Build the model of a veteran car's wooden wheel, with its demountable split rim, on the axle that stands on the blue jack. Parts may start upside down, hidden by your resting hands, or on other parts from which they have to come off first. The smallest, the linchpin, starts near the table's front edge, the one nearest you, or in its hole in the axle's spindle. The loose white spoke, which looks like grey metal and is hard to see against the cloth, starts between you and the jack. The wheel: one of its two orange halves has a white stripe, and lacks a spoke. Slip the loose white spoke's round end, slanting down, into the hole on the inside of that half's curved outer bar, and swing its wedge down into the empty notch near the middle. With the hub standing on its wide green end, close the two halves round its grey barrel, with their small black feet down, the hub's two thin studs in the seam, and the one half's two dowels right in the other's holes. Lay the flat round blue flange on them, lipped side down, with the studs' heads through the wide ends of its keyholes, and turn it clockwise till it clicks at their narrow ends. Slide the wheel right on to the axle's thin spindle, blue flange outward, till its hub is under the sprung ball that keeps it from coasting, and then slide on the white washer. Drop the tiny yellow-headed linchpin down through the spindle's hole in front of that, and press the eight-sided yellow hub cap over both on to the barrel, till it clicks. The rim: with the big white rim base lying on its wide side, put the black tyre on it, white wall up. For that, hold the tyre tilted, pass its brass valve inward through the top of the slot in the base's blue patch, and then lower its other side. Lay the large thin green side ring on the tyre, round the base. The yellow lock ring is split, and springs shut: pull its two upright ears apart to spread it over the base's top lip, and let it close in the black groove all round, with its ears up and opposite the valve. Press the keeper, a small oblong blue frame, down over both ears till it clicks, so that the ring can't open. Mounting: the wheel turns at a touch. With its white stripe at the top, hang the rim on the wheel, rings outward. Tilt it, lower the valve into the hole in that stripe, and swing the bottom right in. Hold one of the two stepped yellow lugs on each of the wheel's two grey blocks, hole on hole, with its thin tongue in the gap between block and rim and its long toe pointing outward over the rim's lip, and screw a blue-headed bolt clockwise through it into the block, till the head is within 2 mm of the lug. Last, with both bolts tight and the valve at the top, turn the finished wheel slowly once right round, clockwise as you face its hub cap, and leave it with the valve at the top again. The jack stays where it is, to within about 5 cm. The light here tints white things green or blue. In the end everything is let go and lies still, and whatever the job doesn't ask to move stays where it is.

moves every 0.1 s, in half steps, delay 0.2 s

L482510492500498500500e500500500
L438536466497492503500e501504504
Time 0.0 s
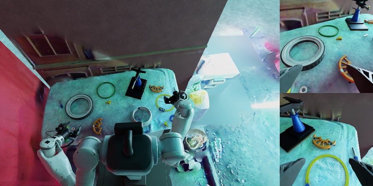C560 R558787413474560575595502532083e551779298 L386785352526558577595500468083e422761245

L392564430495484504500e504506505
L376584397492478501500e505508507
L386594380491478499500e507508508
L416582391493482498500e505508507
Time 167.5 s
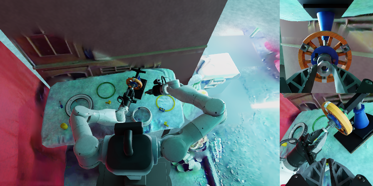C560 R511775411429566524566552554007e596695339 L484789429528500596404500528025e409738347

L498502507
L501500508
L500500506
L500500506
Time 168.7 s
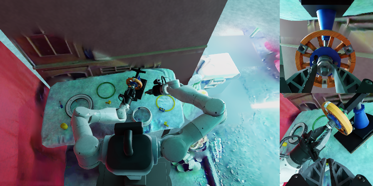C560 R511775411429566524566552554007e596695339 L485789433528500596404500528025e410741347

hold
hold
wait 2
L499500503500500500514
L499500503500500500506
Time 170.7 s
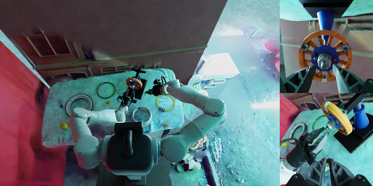C560 R511775411429566524566552554007e596695339 L484788428528499596404500528031e407741345

L495504487
L496504489500500500514
L496502489500500500514
L494502489500500500508
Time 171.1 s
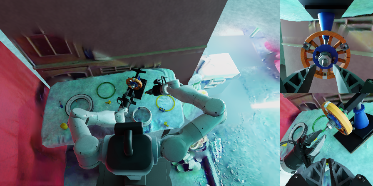C560 R511775411429566524566552554007e596695339 L483789426528499596404500528031e406741344

L496502489
L496502489
L496502491
L495502491
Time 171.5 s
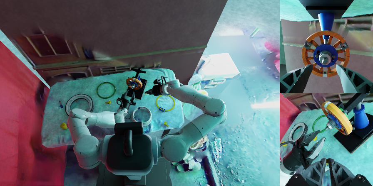C560 R511775411429566524566552554007e596695339 L482789424529499596404500529044e405741344

L495504491e492508490
L496504491e492508490
L496502491
L497500493
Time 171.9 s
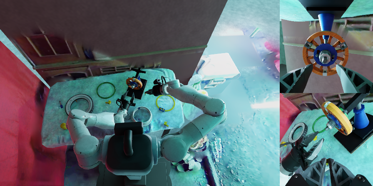C560 R511775411429566524566552554007e596695339 L482789422529499596404500529044e404741343

L495502493
L495502491
L495502491
L497504493
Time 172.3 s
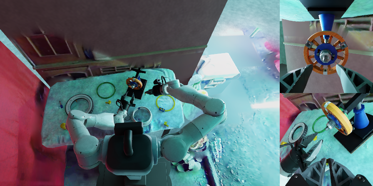C560 R511775411429566524566552554007e596695339 L482789421529499596404500529044e403741342

L498504494
L497504497
hold
hold
